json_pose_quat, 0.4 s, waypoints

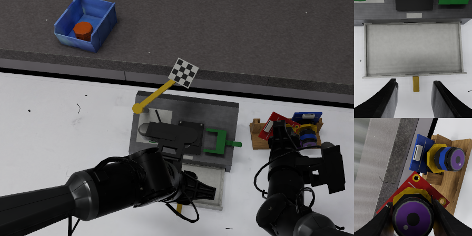R 452 -191 118, 91 -12 -40, -42 -36 -84, 34. L 322 11 114, 42 -8 -90, -8 -100 5, 33. Camera 18 -46 758, 57 10 -81, 18 -98 0
{"right": {"position": [0.452, -0.191, 0.118], "rotation": [0.266, -0.670, 0.501, -0.479], "gripper": 0.034}, "left": {"position": [0.322, 0.011, 0.114], "rotation": [0.034, 0.975, -0.034, 0.218], "gripper": 0.033}}

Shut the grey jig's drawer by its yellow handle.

{"right": {"position": [0.455, -0.190, 0.115], "rotation": [0.361, -0.552, 0.622, -0.422], "gripper": 0.000}, "left": {"position": [0.299, 0.006, 0.079], "rotation": [0.005, 0.983, -0.001, 0.184], "gripper": 0.034}}
